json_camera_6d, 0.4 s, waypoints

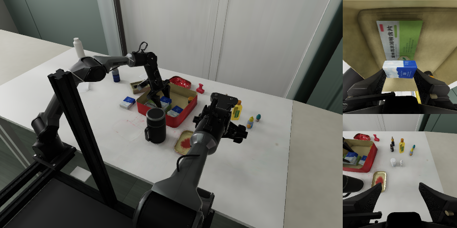R 165 51 704, 28 18 94, 90 29 -32, 97. L -40 -62 1037, 29 83 48, 54 -56 64, 65. Camera 703, 0 -74 -67
{"right": {"position": [0.165, 0.051, 0.704], "rotation": [0.330, -0.940, 0.083, 0.902, 0.288, -0.321], "gripper": 0.097}, "left": {"position": [-0.040, -0.062, 1.037], "rotation": [-0.794, -0.074, 0.604, 0.535, -0.556, 0.636], "gripper": 0.065}}

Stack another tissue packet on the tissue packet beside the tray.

{"right": {"position": [0.165, 0.051, 0.704], "rotation": [0.330, -0.940, 0.084, 0.902, 0.288, -0.322], "gripper": 0.096}, "left": {"position": [-0.042, -0.078, 1.024], "rotation": [-0.797, -0.079, 0.599, 0.530, -0.565, 0.632], "gripper": 0.064}}
